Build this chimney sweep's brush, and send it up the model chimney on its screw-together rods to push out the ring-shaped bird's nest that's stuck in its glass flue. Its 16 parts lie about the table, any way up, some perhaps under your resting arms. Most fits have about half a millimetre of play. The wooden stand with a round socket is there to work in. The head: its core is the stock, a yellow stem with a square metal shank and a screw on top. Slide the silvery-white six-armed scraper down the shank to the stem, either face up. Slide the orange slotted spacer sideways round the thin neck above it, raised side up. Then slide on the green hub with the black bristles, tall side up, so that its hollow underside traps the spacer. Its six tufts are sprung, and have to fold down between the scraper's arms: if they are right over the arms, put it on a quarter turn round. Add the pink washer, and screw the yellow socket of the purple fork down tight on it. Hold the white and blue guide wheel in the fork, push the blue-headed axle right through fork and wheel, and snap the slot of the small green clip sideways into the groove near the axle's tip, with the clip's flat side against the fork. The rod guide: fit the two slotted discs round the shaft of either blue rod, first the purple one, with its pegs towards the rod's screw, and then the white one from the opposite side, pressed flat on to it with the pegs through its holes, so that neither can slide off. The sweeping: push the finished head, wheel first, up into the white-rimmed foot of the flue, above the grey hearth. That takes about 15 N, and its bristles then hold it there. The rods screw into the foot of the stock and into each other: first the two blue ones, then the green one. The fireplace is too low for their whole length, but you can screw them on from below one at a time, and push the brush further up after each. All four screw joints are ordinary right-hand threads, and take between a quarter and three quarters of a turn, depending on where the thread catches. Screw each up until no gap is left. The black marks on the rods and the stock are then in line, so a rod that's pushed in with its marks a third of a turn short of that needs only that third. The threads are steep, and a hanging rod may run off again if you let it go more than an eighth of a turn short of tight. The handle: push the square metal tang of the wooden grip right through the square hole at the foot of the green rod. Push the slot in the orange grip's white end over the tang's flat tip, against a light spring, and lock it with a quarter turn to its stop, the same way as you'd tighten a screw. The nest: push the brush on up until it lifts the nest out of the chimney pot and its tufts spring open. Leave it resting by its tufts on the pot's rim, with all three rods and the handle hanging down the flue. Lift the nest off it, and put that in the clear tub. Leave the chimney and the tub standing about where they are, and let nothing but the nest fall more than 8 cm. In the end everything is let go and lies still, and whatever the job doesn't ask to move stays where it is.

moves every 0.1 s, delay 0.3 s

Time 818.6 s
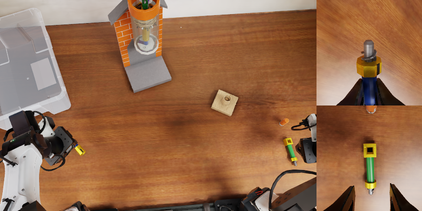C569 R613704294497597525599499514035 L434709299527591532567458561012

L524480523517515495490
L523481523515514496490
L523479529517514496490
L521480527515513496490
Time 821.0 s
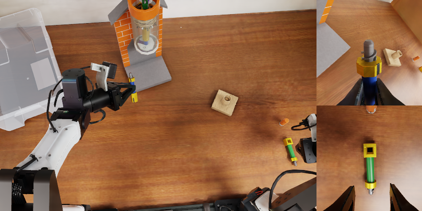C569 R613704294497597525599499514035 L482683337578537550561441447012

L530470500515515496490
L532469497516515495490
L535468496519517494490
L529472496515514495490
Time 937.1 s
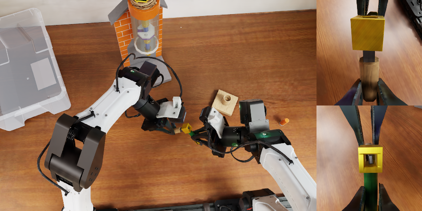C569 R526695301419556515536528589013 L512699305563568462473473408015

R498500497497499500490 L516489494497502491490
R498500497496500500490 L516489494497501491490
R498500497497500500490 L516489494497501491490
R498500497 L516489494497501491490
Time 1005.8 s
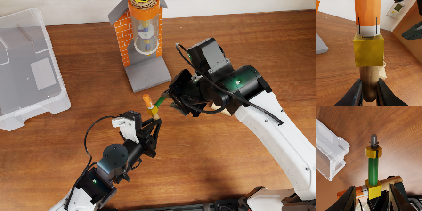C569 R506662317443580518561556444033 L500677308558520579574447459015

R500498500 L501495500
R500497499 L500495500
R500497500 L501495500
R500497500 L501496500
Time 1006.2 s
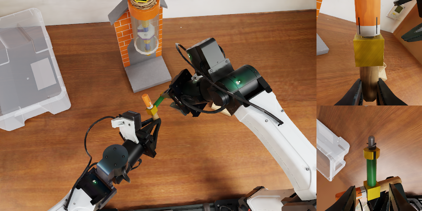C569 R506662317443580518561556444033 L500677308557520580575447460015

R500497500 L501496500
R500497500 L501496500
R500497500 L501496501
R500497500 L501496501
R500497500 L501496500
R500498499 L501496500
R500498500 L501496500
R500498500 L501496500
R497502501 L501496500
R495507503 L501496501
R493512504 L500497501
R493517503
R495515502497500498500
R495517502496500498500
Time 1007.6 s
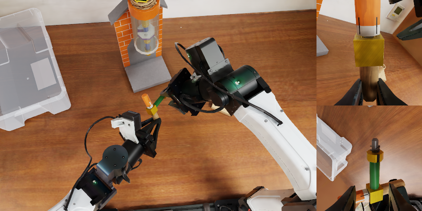C569 R505662318442579520561558446033 L500676308557519580574446460015

R495518503496500498500
R494519503496500498500
R495518502496500498500
R495517502496501498500
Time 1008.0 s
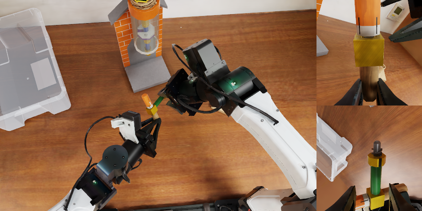C569 R504664319441579520561559447033 L500676308557518580574446460015

R495517502497501498500
R495518501497501498500
R495519501496501498500
R497517501495501498500
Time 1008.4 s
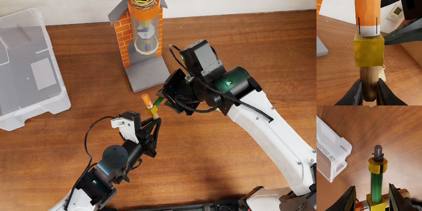C569 R502666320441579520561559448033 L500676308557518580574446460015

R498515501496501498500
R498513500496501498500
R498512500496501498500
R498512500496501498500
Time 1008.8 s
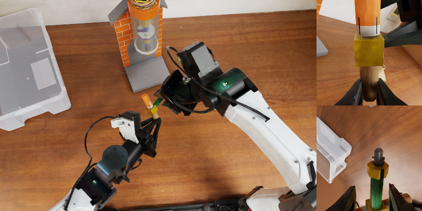C569 R501667320442579520562559448033 L500676308557518580574446460015

R499512500496501498500
R499511500496501499500
R499511501496501499500
R499511500496501499500
R499511500496501499500
R499511500496501499500
R499511500496501498500
R499511500496501499500
R499510500497501499500
R499508500497501499500
R499507500
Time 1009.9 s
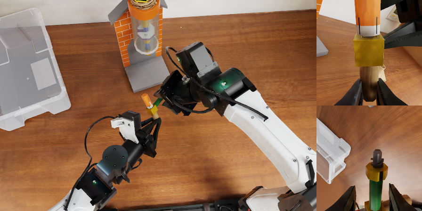C569 R501668320442579519562558447033 L500676308557518580574446460015

R499507500
R499507500
R499507500
R499507500
R499507500
R499506500
R499504500
R499502500
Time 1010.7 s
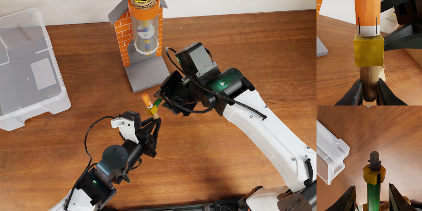C569 R501669320442580519562557446033 L500676308557518580574446460015

hold
hold
R500501500500500500473
R500501499500500500473
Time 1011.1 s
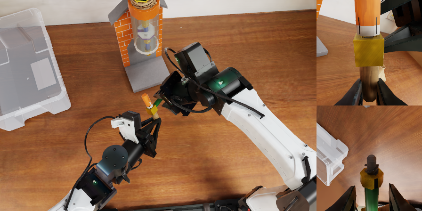C569 R501670320443580518562556445033 L500676308557518580574446460015

R500500499500500500491
R500500499500500500493
R500500499500500500493
R500500499500500500493
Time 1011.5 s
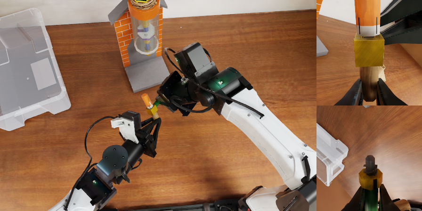C569 R501670320443580518562556445014 L500676308557518580574446460015

hold
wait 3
L500500500500500500526
L500500500500500500526
L500500500500500500517
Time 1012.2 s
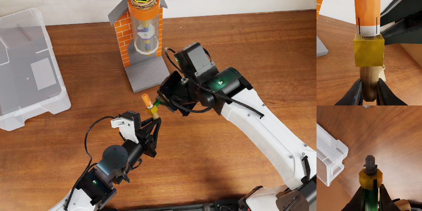C569 R501670320443580518562556445014 L500676308557518580574446460015

R500497502
R500497502
R500497502
R500497502
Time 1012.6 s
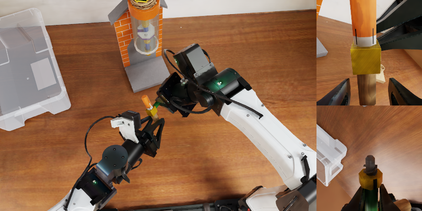C569 R501671320443581517562556445014 L500675308557518581574446460039

R500497502
R500497502
R500497502
R500497502
R500497502
R500497501
R500497501
R500498501
R500497501
R500497501
R500497501
R500498501
R500498501 L497500494
R500497501 L493499489
R500498501 L487497482
R500498501 L484500477
R497501506505498499490 L477503485500499503500
R495505511509496498490 L472504496501498505500
R492513517515493495490 L469502508504498507500
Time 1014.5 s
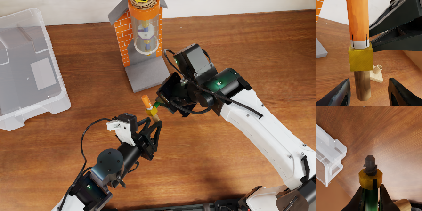C569 R501671320443581517562556445014 L497672304557516580573446459039

R490522519518491491490 L471501513506501509500
R490531518519490488490 L474500513507503511500
R492533518520490486490 L476498510508505511500
R494531517521490485490 L477493506509506511500
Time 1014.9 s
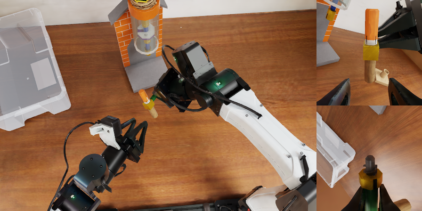C569 R498670325441577527562563454014 L486669305551514585577449462039

R495529517522490484490 L476488504510506511500
R495528516522491484490 L476485502511507512500
R495528515522491483490 L476482500512507512500
R496528513522492482490 L476481497513507513500
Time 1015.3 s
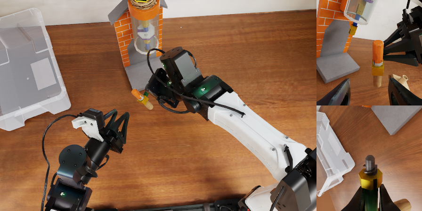C569 R493675333444573540570567476014 L474668310546513588583459462039

R497527512522493482490 L477482494513507514500
R498526511522494481490 L478481491513506514500
R499526510522495481490 L480481489512506514500
R501525508522496480490 L484483488511506514500
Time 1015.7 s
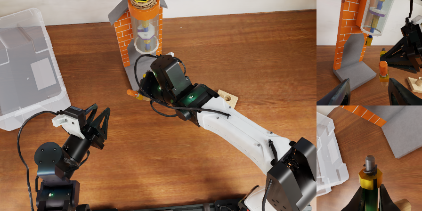C569 R489680339448566554578563498014 L461664312543510590588473461039

R502524506522497479490 L487486488510506513500
R504523504521498479490 L492489489508506511500
R504522503521499478490 L495491490506506509500
R507521500521500478490 L500491493505505506500
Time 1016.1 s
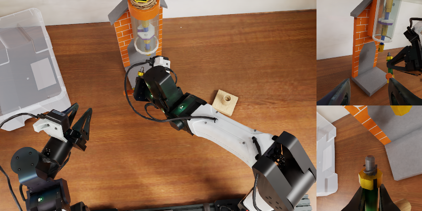C569 R485683343452556567584552518014 L451660310540505591591489460039

R508520499521501477490 L503493495503505504500
R511519496521503476490 L504495497502504503500
R512519495520505476490 L502495498502502502500
R513518498519509477490 L501496499
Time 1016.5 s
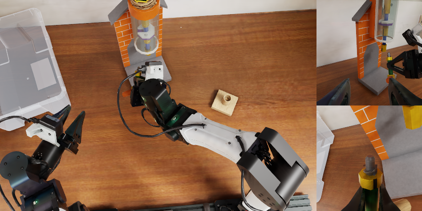C569 R483685344457543579589535530014 L448658308542504591591497458039

R514515503518513478490 L501497499
R513514514515518481490 L501497499
R511513521512522485490 L501497499
R508509525511525489490 L500497499
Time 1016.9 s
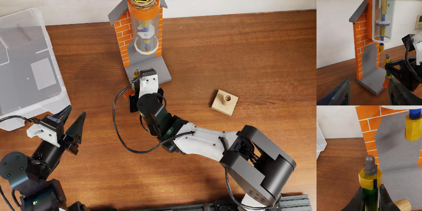C569 R483685344466527590594514532014 L449658307544504590590498456039

R506501525512526494490 L500497499
R507503520510527496490 L500497499
R510510516508528496490 L500497499
R512517510507528497490 L501497499
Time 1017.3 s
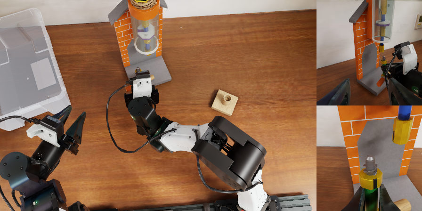C569 R484689351487516598599501513014 L449658307544504590590499456039

R513519505505527497490 L501497500
R512516501502520496490 L501498500
R511514498501517497490 L500498500
R509511498501514498490 L501498500
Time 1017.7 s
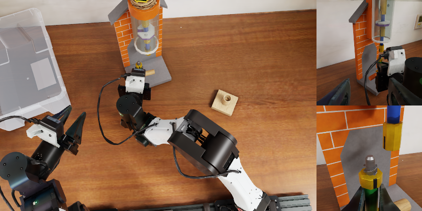C569 R485693358516504599599502484014 L449658307544504590590499456039

R506512498501512498490 L501498500
R504513497500509497490 L500497500
R503511500499507497490 L500498500
R503508502498505497490 L500498500
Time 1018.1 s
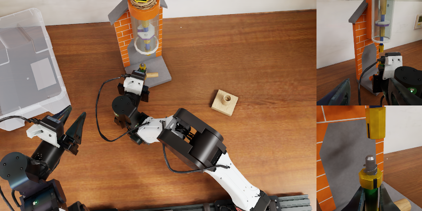C569 R488695358530501595595503470014 L449658307544504590590499456039

R503506505499503498490 L500497500
R504507506499503498490 L500497500
R502508504499502498490 L500497500
R503508503499501497490 L500497500
